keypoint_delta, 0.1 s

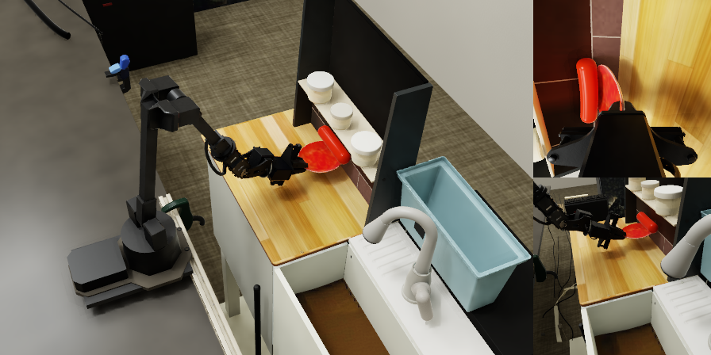R 70 986 988, 76 47 46, -39 88 -25, 5. Camera 1030, 0 72 69, 100 0 0

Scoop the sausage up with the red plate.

R488506491503487501510480504
